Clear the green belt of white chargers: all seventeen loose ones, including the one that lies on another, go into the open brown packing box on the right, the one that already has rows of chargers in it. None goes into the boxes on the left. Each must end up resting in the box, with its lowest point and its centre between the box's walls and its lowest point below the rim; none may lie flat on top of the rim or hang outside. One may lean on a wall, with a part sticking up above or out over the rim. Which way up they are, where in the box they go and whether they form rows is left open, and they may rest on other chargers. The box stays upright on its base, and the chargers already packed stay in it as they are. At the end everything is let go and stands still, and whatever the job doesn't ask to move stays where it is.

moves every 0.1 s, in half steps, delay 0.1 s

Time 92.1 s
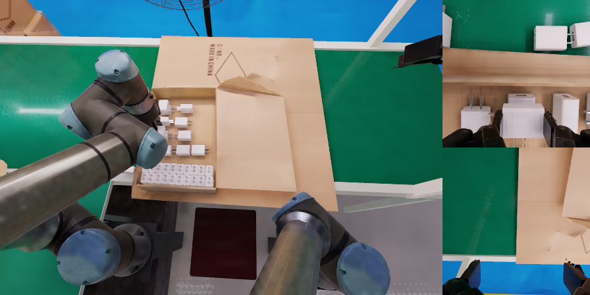C569 R592583328503586551400501503087 L442669331500600500499500600046

L500440500500500500505
L481410497502484500491
L460408490502468500493
L466438491502472500493
L485474496500488500500
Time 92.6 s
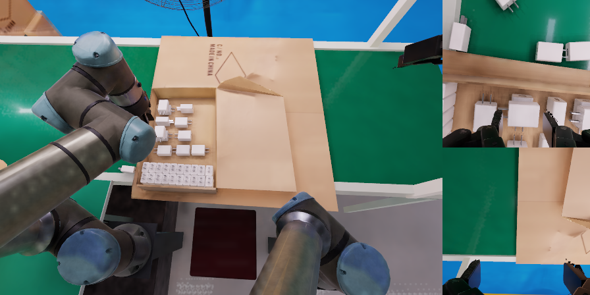C569 R592583328503586551400501503087 L438655330500600500488500599046

hold
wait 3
L478510501500492500500
L425540501500470500500
L357578490500444500500
L309604467500426500500
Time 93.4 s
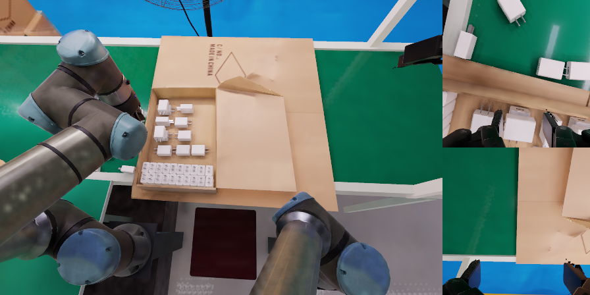C569 R592583328503586551400501503087 L429657330500600500474500597046

L299608440500420500500
L328592426500428500500
L386562438500450500500
L449530467500478500500
L489508492
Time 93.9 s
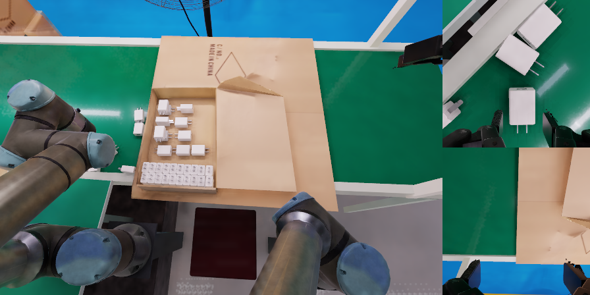C569 R592583328503586551400501503087 L393677318500600500431500572046

hold
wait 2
L500512500
L500524498
L500534498
L500534498
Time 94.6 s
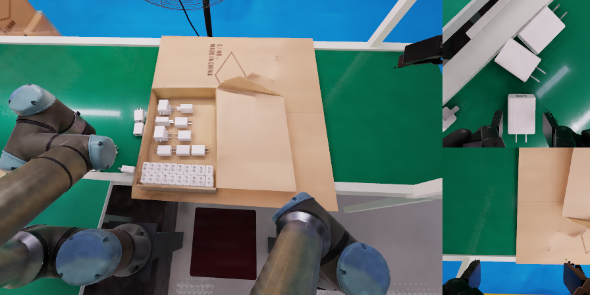C569 R592583328503586551400501503087 L393680318500600500430500571046

L500534500
L500528500
L500516498
L500506498
L500500498500500500460
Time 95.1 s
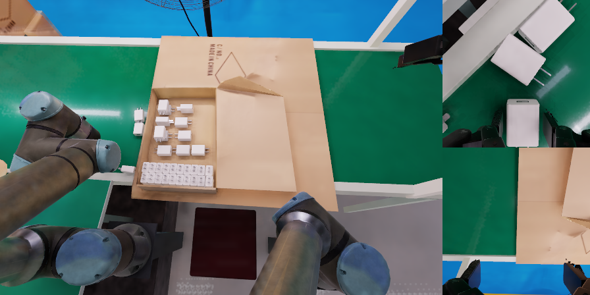C569 R592583328503586551400501503087 L393685318500600500430500571046

L500500500500500500460
L500500500500500500460
L500500500500500500466
L500470500500500500466
L500440500500500500466
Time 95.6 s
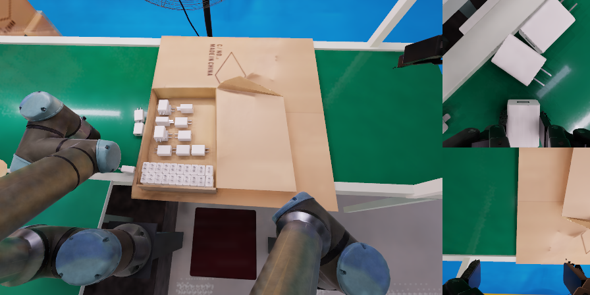C569 R592583328503586551400501503087 L393685317500600500430500571034

L525406505500516500490
L548398509500532500490
L579400515500544500490
L591412517500544500490
L606422517500546500490
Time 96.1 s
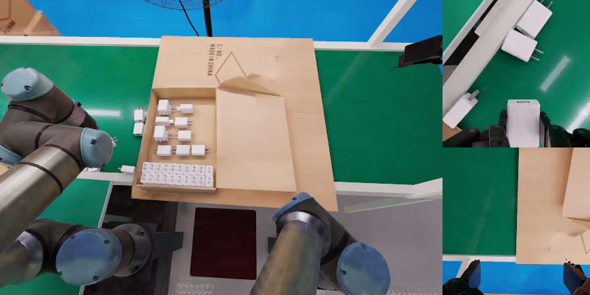C569 R592583328503586551400501503087 L402665319500600500445500583034

L607426517500546500490
L568454512500530500490
L529480506500512500490
hold
hold
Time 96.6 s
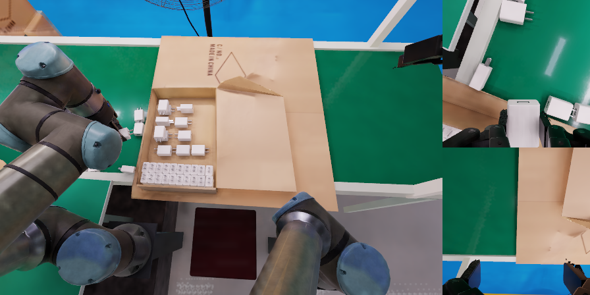C569 R592583328503586551400501503087 L418654321500600500466500594034

hold
L522504513502504500490
L582518539502516500490
L667540565500530500490
L736562565498540500490
L764576541500544500490
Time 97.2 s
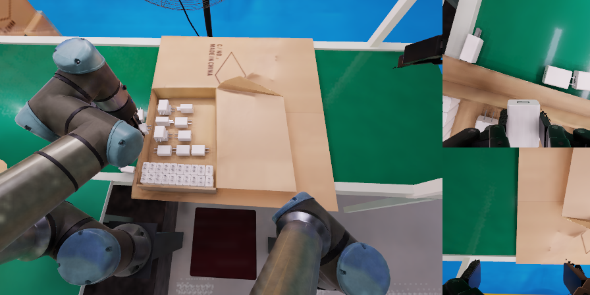C569 R592583328503586551400501503087 L436659329500600500477500597034

L744576507500540500490
L670556490500528500490
L579528491500512500490
L520508497
hold
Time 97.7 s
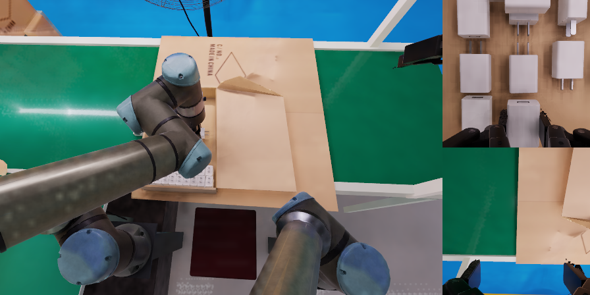C569 R592583328503586551400501503087 L476671331500600500500500600034

hold
hold
L500512500
L500524500
L500534500
L500530500
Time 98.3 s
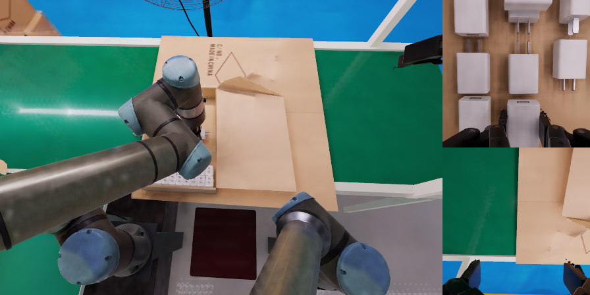C569 R592583328503586551400501503087 L476673331500600500500500600034

L500518500
L500508500
L500502500500500500514
L500502500500500500508
L498472498498500500508
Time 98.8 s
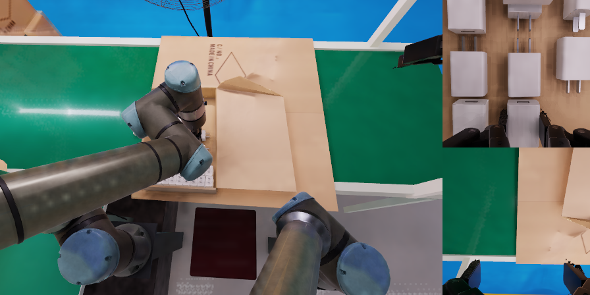C569 R592583328503586551400501503087 L476676331500600500500500600036

L498442498
L478406489499502494500
L459398480500506488500
L431402468502508484486
L420414461500510484486
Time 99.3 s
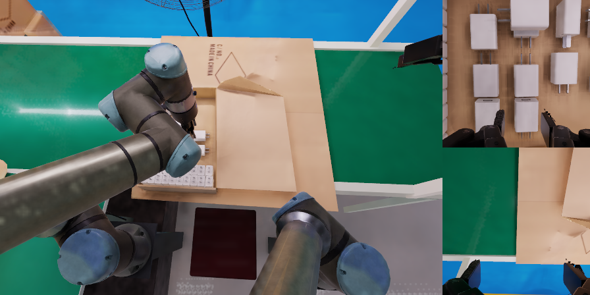C569 R592583328503586551400501503087 L471661329504600500502500600042

L409424455500508484486
L409424455500508484500
L406428453500508484500
L404430453498510484500
L437458469499506490500
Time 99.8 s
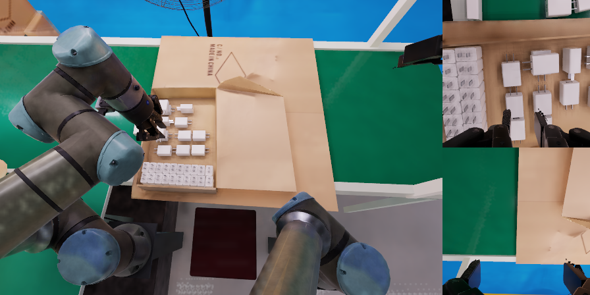C569 R592583328503586551400501503087 L451643319517599499508500600028

L474480488
hold
hold
hold
L482520499
L432574488
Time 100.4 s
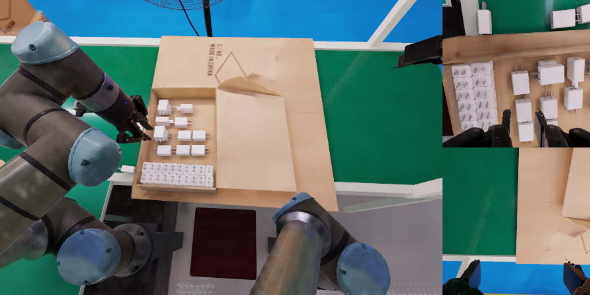C569 R592583328503586551400501503087 L445640316520598498510500600028

L372638466
L339674434
L352664412
L398614424
L454554458
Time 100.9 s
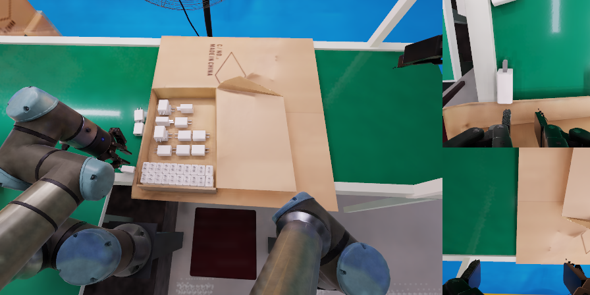C569 R592583328503586551400501503087 L418669304520598498510500600028

L488514490
hold
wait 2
L500512498
L500524498
L500534498
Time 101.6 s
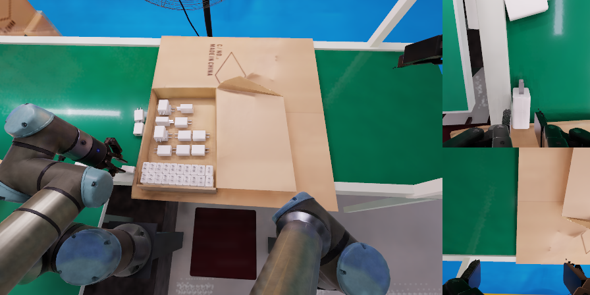C569 R592583328503586551400501503087 L414675301520598498510500600028

L500534500
L500524500
L500512500
hold
hold
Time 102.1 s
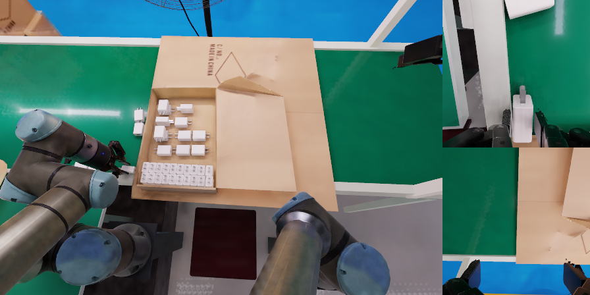C569 R592583328503586551400501503087 L414680301520598498510500600028

hold
L500502500500500500473
L500500500500500500473
L500500500500500500473
L500500500500500500479
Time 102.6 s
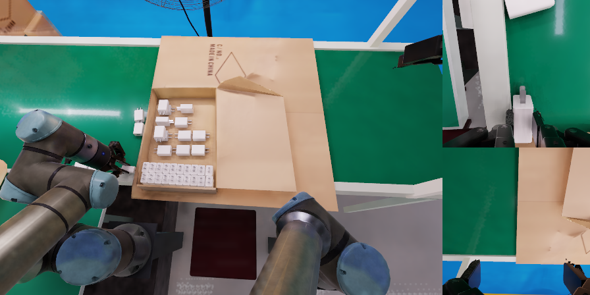C569 R592583328503586551400501503087 L414680301520598498510500600022

L500470500500500500479
L500440500500500500479
L505400505500494500490
L509386507500488500490
L529382522500482500490
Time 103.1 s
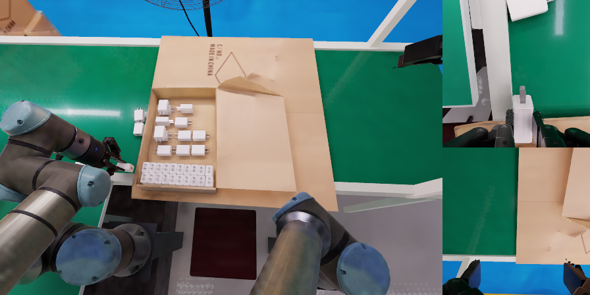C569 R592583328503586551400501503087 L414669301520598498508500600022

L547390532502484500490
L538434527500490500490
L516472512
hold
hold
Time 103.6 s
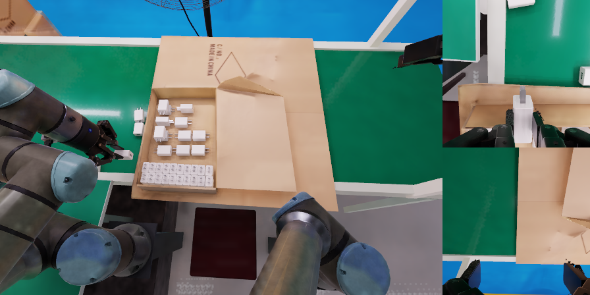C569 R592583328503586551400501503087 L420652305520598500500500600022

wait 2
L510498513
L535498544
L575502586
L617512623
L655528637
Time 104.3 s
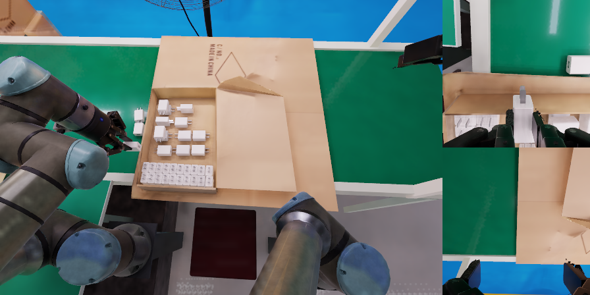C569 R592583328503586551400501503087 L429652315520598500500500600022

L683546635
L697562619
L689570592
L660568562
L608550533
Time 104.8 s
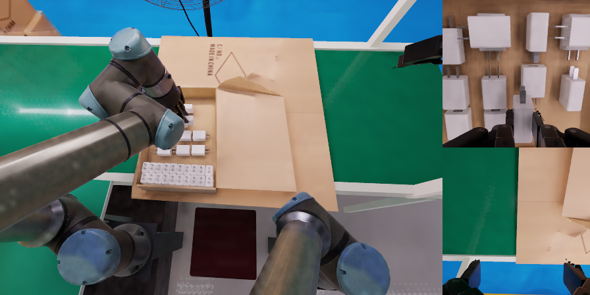C569 R592583328503586551400501503087 L469664342520598500500500600022

L548524513
L513504504
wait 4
L500512498
L500524500
L500526500
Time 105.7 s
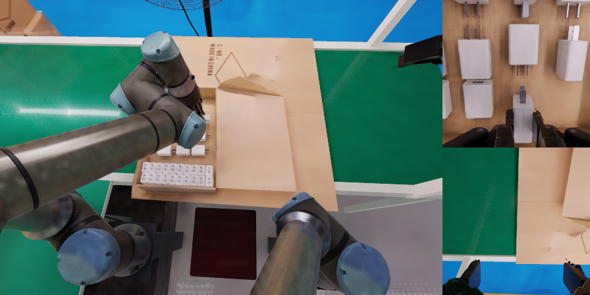C569 R592583328503586551400501503087 L479669345520598500500500600022

L500514500
L500504498
L500502500500500500514
L500500500500500500509
L500470500500500500509
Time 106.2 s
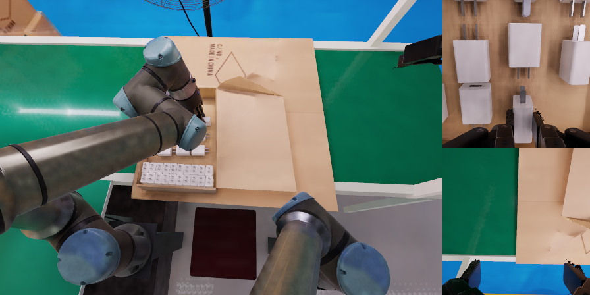C569 R592583328503586551400501503087 L479672345520598500500500600024

L500440500
L463416511501484504500
L426416521501468510500
L393420530500456514513
L391422528498458514513
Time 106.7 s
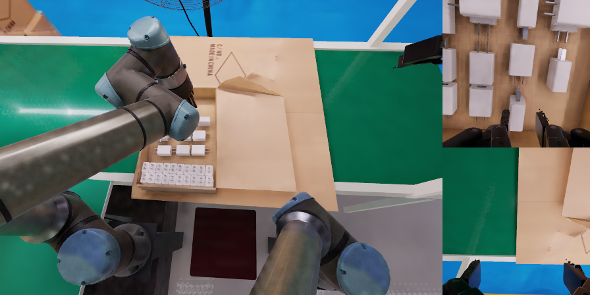C569 R592583328503586551400501503087 L471658347516599502488500599031

L389428528496458513512
L389428528496458513500
L389428530496456513500
L387428528494456513500
L428454518495472509500
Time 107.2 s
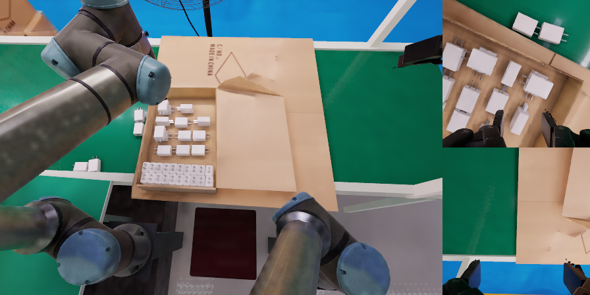C569 R592583328503586551400501503087 L446642354504600502455500590043

L469480507499488504500
hold
hold
hold
hold
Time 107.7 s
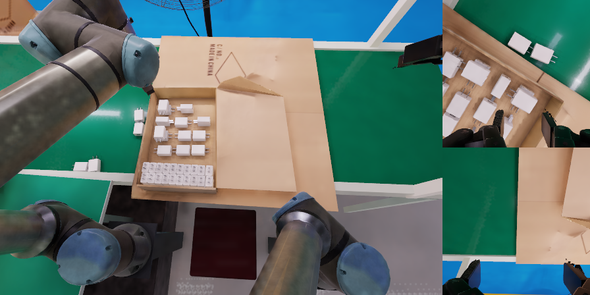C569 R592583328503586551400501503087 L439638355501600501448500585043

L496504503498496500500
L489516508494484501500
L476536516488466502500
L463556522482446503500
L451574523477432505500
L443586524473424508500
L436594521471418512500
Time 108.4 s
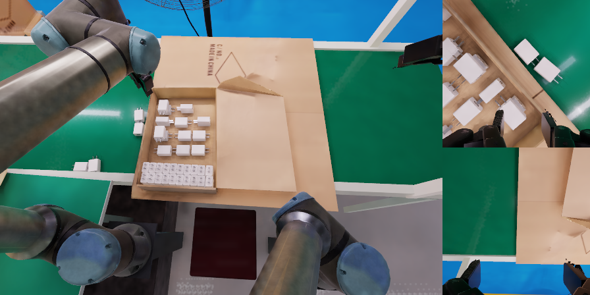C569 R592583328503586551400501503087 L432649359501599489421507561043

L432596518471418512500
L433596512472420514500
L436590507474426514500
L446580502476436514500
L456562500481450511500
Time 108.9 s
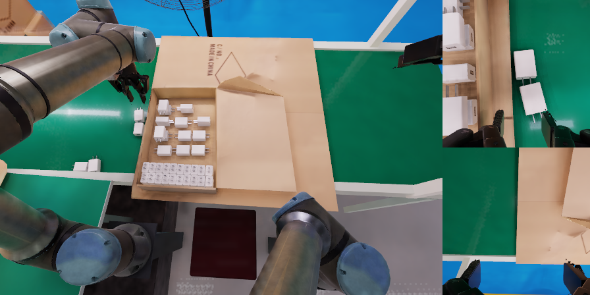C569 R592583328503586551400501503087 L418669362503595469400505503043

L471540498487470508500
L488518500494486503500
L498506498
hold
hold
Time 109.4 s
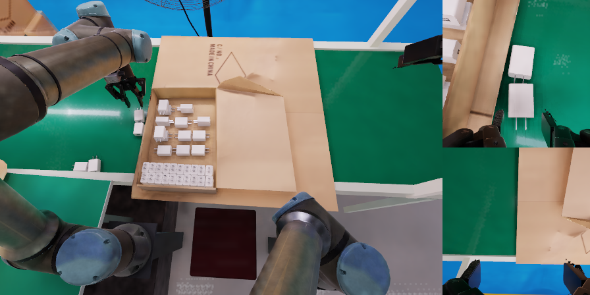C569 R592583328503586551400501503087 L414676362506593463401500484043

hold
L498506498
L497512496
L499522496
L500530498
L500534500
L500534500
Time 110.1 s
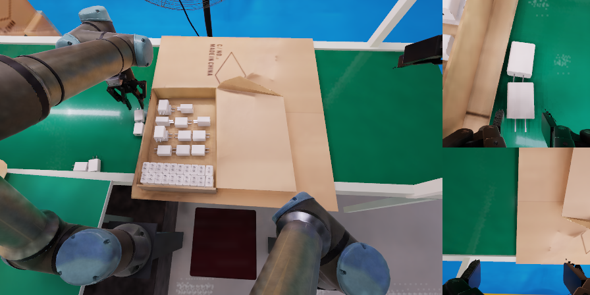C569 R592583328503586551400501503087 L413680362506593463401500484043

L500528500
L500516498
L500506500
L500502498500500500460
L500500500500500500460
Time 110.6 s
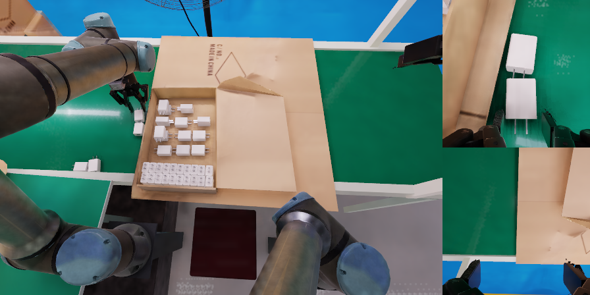C569 R592583328503586551400501503087 L413684362506593463401500484043

L500500500500500500460
L500500500500500500467
L500470500500500500467
L500440500500500500467
L510402499500506500490
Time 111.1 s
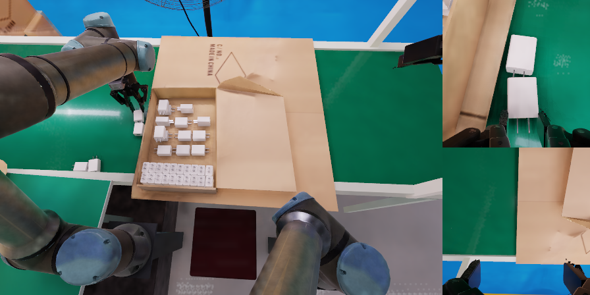C569 R592583328503586551400501503087 L413682361506593463401500484033

L520388497500510500490
L545384491500514500490
L563392487502514500490
L584408482502516500490
L592418481502514500490
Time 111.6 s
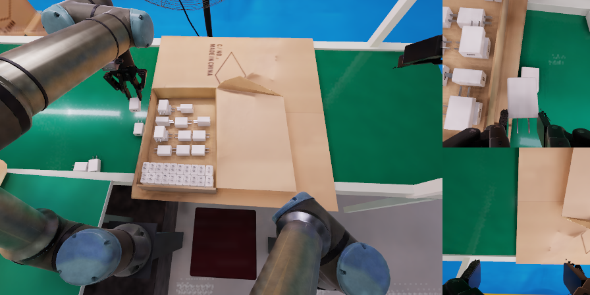C569 R592583328503586551400501503087 L422658360503593463400500492033

L563452487500510500490
L527478494
hold
hold
hold
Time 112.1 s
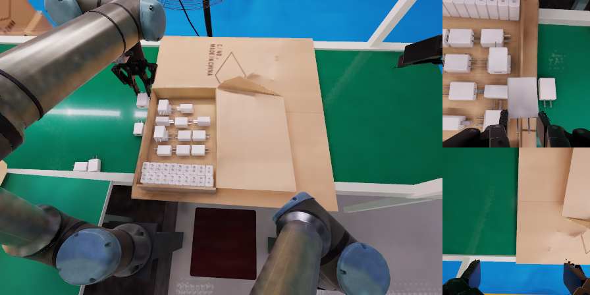C569 R592583328503586551400501503087 L431650357501593463400500498033

L536520497
L611568484
L678610462
L665604454
L588556469
L523516491
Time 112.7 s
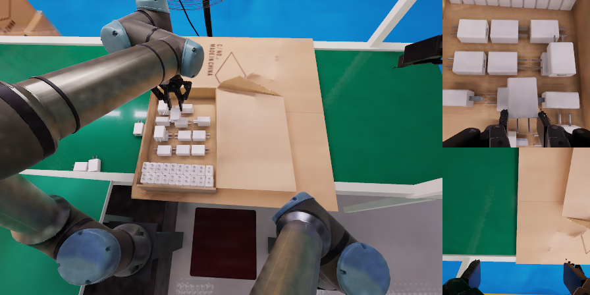C569 R592583328503586551400501503087 L457666352501593463400500498033

hold
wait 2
L500514500
L500526500
L500526500
L500514500
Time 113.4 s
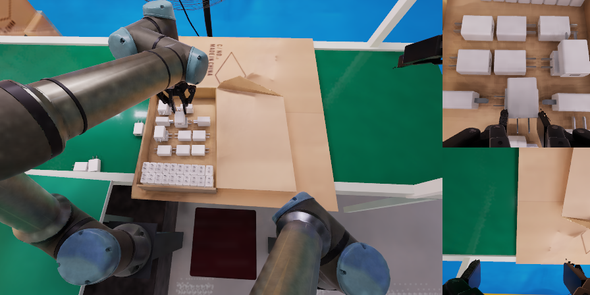C569 R592583328503586551400501503087 L459669351501593463400500498033

hold
L500502500500498500514
L500500500500498500509
L500470500500500500509
L500440500
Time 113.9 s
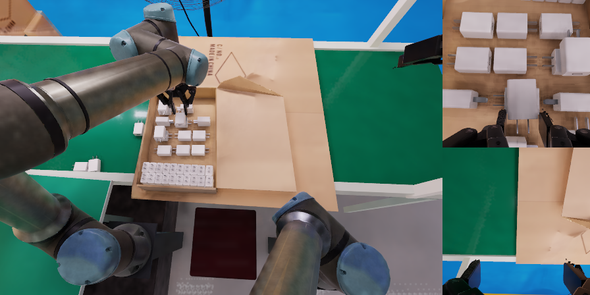C569 R592583328503586551400501503087 L459670351501593463400500497040

L469420492504516499500
L437424485508532499500
L408430479512544498515
L406432477512544498515
L404436475512542498515
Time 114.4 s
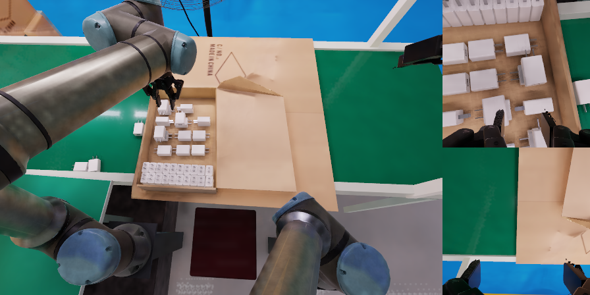C569 R592583328503586551400501503087 L447655349495594468401500517048

L404438477510544499500
L437460485506528499500
L473482494502512500500
hold
hold
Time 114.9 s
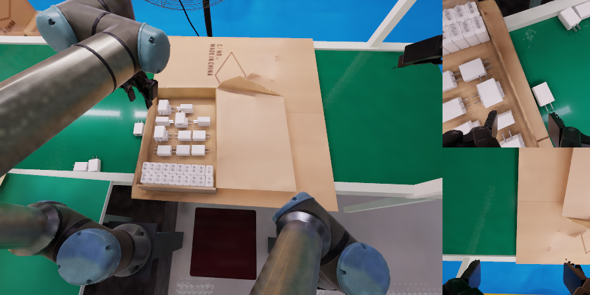C569 R592583328503586551400501503087 L433646345489596474408500539057

hold
L500502500500502498500
L498510500501508496500
L492520503503516493500
L488530504505526491500
L484538504504534487500
L482544503506542485500
L478550503506546485500
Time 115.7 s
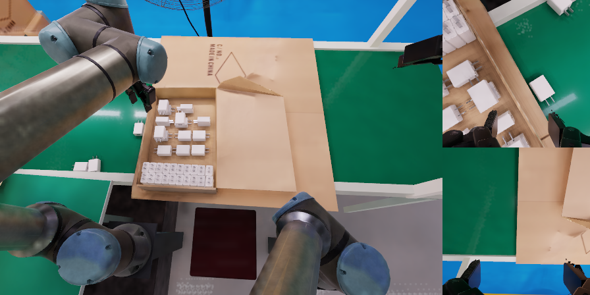C569 R592583328503586551400501503087 L431652346491597478416505554057

L476554501508550487500
L472556500508554487500
L471556494510556486500
L471552494510556486500
L470550490510556488500
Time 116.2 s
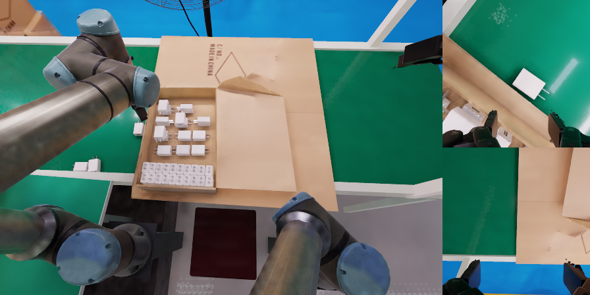C569 R592583328503586551400501503087 L425664345495599487446508583057

L472548490511554490500
L472544488511550492500
L476536489511546494500
L478530489509540495500
L482524488508534497500
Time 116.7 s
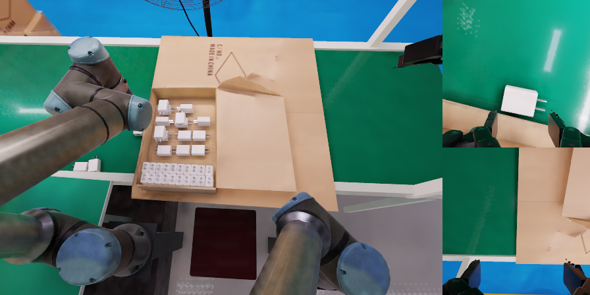C569 R592583328503586551400501503087 L419674343499600496483503598057

L485516492506524497500
L491510495504516499500
L496504499502506500500
hold
hold
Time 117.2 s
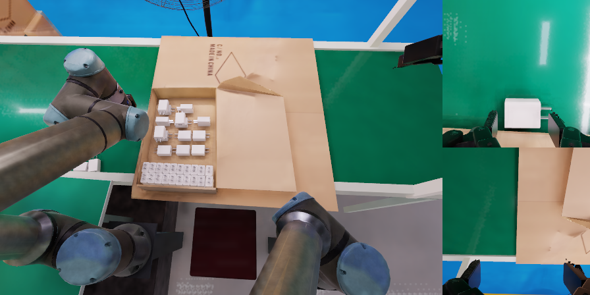C569 R592583328503586551400501503087 L417678341500600500498500600057

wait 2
L500510502
L500522502
L500534500
L500536498
L500524500
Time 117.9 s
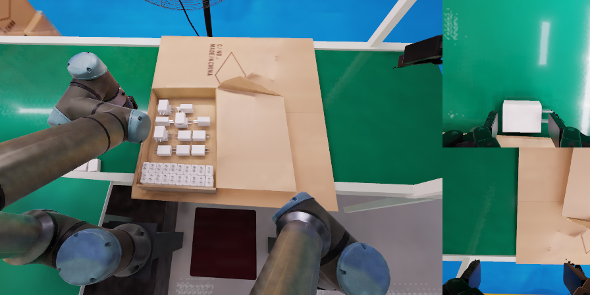C569 R592583328503586551400501503087 L417681342500600500497500600057

L500512500
hold
hold
hold
L500502500500500500460
L500500500500500500460
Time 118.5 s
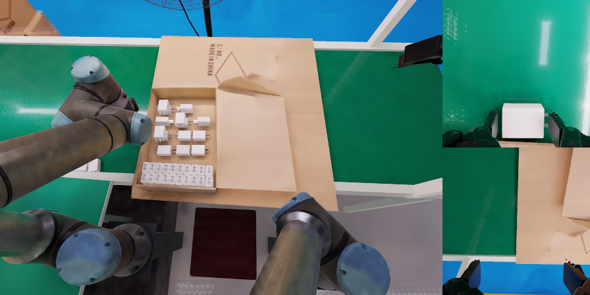C569 R592583328503586551400501503087 L417684342500600500497500600057

L500500500500500500460
L500500500500500500460
L500470500500500500460
L500440500500500500460
L510398497
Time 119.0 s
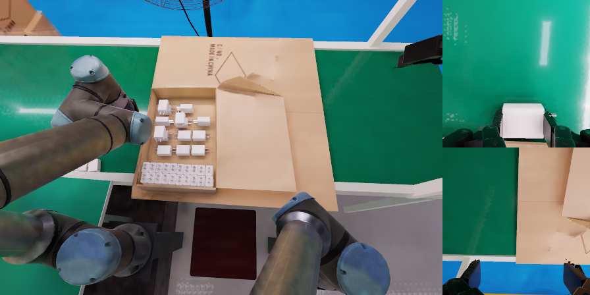C569 R592583328503586551400501503087 L416681341500600499497501600044

L517380493500502500490
L546380479
L564392469502504500490
L551438473
L521470489
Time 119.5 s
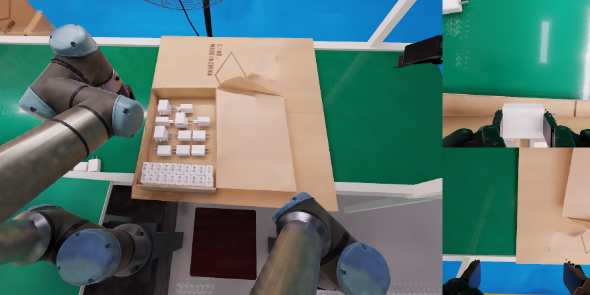C569 R592583328503586551400501503087 L425658337500600500499500600044

hold
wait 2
L518504495
L566514480
L625528456
L663538428
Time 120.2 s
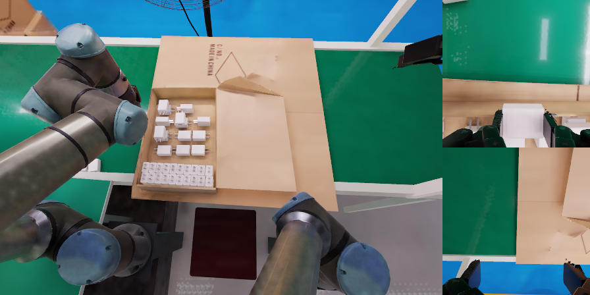C569 R592583328503586551400501503087 L433657334500600500499500600044

L665540410
L639534409
L590524435
L540512468
L511502492
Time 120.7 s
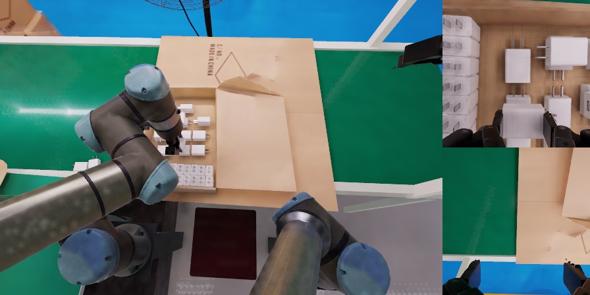C569 R592583328503586551400501503087 L462665318500600500499500600044

hold
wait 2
L500512500
L500524500
L500526500
L500514500
